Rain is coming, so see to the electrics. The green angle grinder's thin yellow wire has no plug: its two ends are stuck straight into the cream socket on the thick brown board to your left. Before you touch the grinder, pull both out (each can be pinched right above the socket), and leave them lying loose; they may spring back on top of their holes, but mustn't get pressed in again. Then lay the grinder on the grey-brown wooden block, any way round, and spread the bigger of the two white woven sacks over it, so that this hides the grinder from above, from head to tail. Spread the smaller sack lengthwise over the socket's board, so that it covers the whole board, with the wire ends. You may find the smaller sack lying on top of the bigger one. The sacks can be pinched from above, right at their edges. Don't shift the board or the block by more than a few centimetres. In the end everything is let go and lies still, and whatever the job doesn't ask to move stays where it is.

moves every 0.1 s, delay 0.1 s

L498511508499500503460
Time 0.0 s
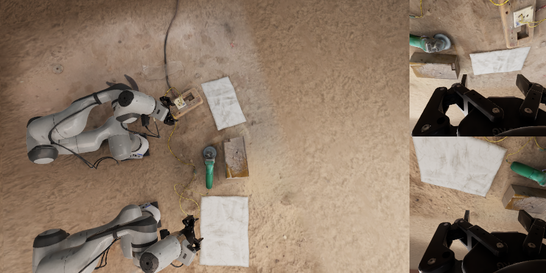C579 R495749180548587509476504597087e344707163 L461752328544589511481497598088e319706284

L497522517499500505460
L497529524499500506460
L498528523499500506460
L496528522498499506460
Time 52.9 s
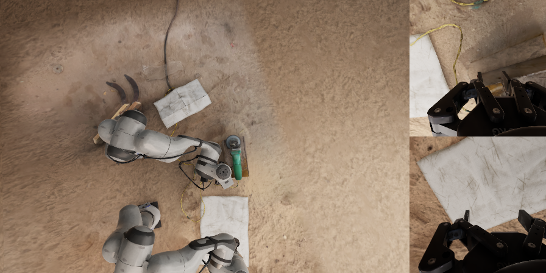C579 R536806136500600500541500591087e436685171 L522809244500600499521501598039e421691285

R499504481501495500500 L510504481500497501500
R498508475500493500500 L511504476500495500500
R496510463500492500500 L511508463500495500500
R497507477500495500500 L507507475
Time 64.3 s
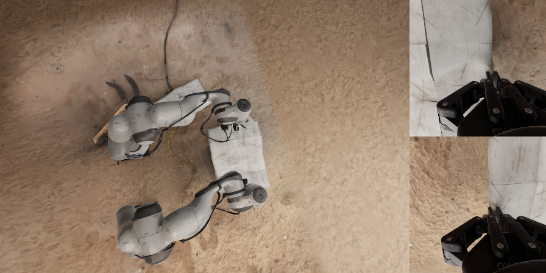C579 R558800223499600499489500599009e449694191 L546799325499600500489499599009e432699304

R500510504 L501511499
R499508504 L501507498
R499508504 L501507498
R499507504 L501507498
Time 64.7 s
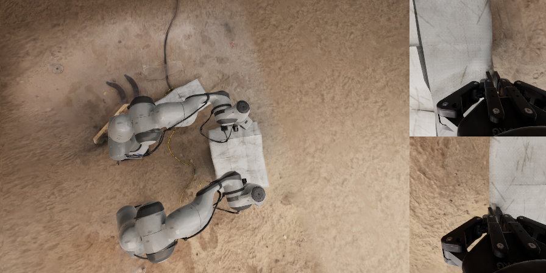C579 R558805223499600499489501599009e451695192 L546805325500600501489499599009e434701304

R500505504 L501505498
R500505504 L501505498
R500506503 L501506498
R500504503 L500504498
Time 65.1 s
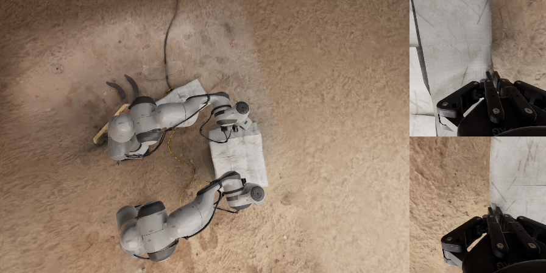C579 R558808223499600499488501599009e452696192 L547808325500600501489499599009e435702304

R500500503 L500501498
R500498503 L500498498
R500498503 L500498498
R500498503 L500498498
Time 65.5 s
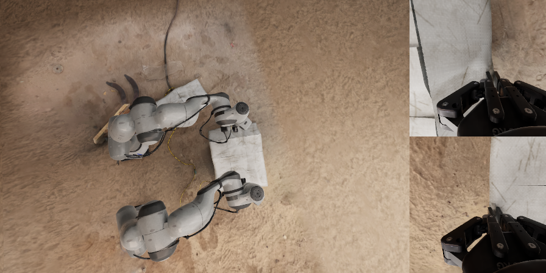C579 R558809223499600500488500599009e453696193 L547809325500600500489500599009e435702304

R500498502 L500498499
hold
hold
hold
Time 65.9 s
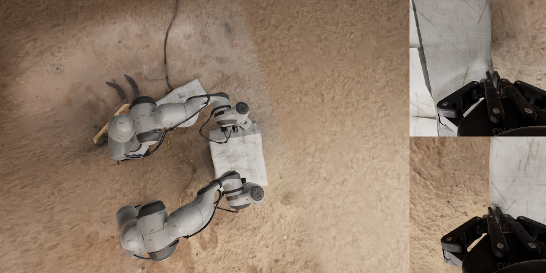C579 R558809224499600500489500599009e452696193 L547809325500600500489500599009e435702304

hold
R500500500500499500540 L500500500500500500540
R500500500500499500540 L500500500500500500540
R500499500500500500540 L500499500500499500540
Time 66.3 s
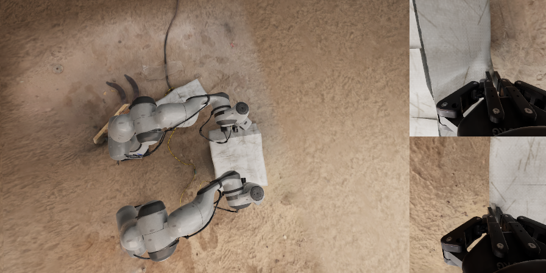C579 R558809224500600500489500599014e452696193 L546809325500600500489500599015e435702304

R499500500500500500536 L501499500500499500536
R500491491500499500527 L500491509500500500526
R501483482500499500518 L499483518500500500517
R495472476500500500509 L494471526500500500507
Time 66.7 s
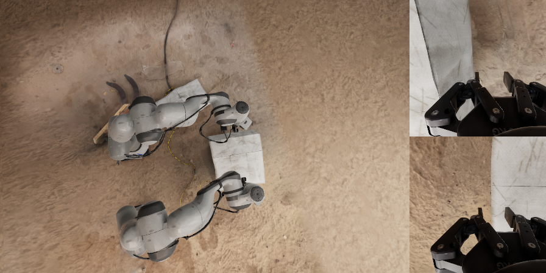C579 R559807222500600500489500599049e451695192 L546807327500600500489500599052e434701305

R488468478 L491468526
R478464481 L488464526
R475461480 L486462528
R473461479 L485460530
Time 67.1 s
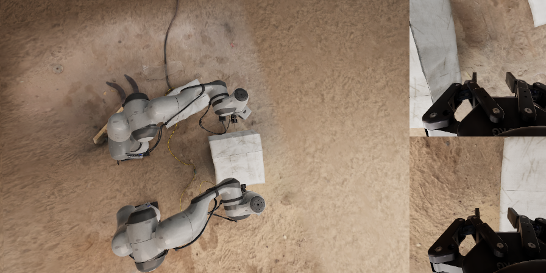C579 R553792213500600501489499599055e442689186 L542793338500600500489500599056e429697307

R475462480 L485461529
R480471484 L489470522
R485478488 L492477516
R493492494 L497490507
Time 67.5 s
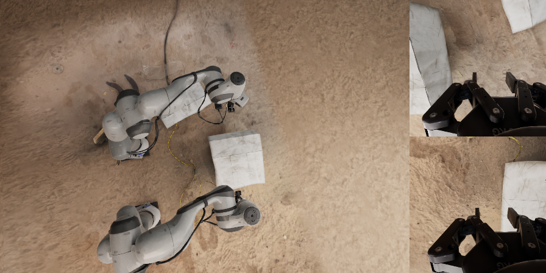C579 R544778206500600501489499599055e430683181 L537778349500600500489500599056e424694309

R498499497 L500498502
R501502499 L501502499
hold
hold
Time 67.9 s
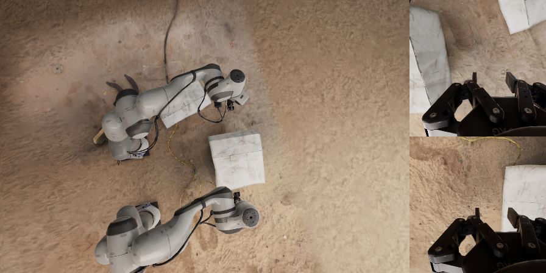C579 R543776205500600500489500599055e428682180 L536776350500600500489500599056e424693310

hold
hold
hold
hold
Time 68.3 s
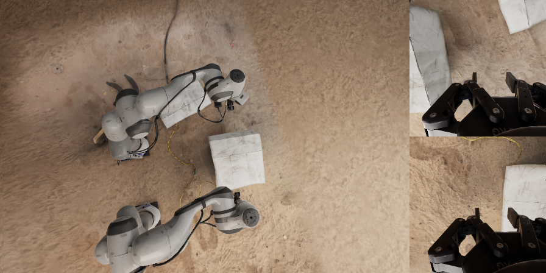C579 R543776205500600500489500599055e428682180 L536776350500600500489500599056e424693310

hold
hold
hold
hold
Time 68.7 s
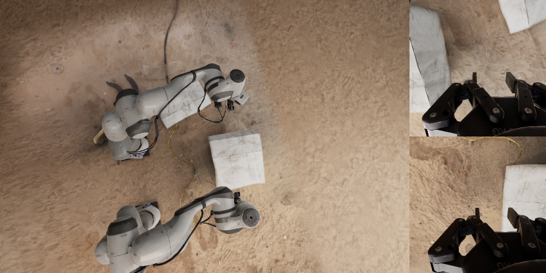C579 R543776205500600500489500599055e428682180 L536776350500600500489500599056e424693310

hold
hold
hold
hold
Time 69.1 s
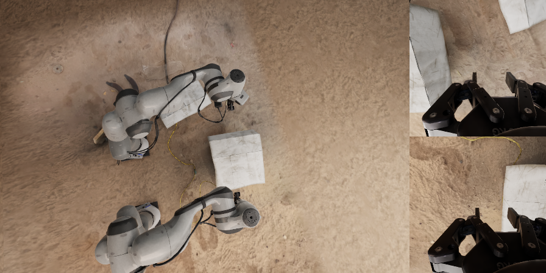C579 R543776205500600500489500599055e428682180 L536776350500600500489500599056e424693310

done
